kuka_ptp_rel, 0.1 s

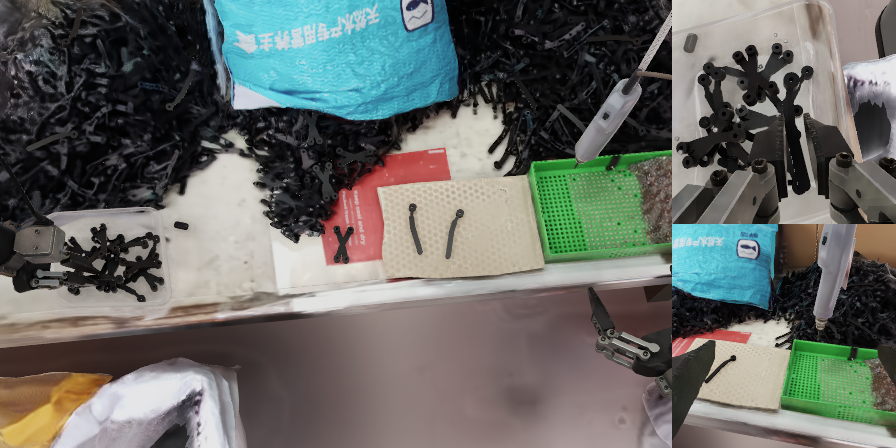R joints -99 62 72 132 40 -30 -27, 425 -328 232, 93 27 -26, 28 -96 1, 100. L joints -25 -22 75 -74 -39 -4 71, 473 343 66, 3 -53 -84, -100 -5 0, 12. Camera 101 5 1143, 39 1 -92, 1 -100 0

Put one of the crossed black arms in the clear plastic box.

L: PTP_REL {A1 0.10, A2 -0.03, A3 0.03, A4 0.11, A5 -0.05, A6 0.02, A7 -0.02}
L: GRIP(0.0)
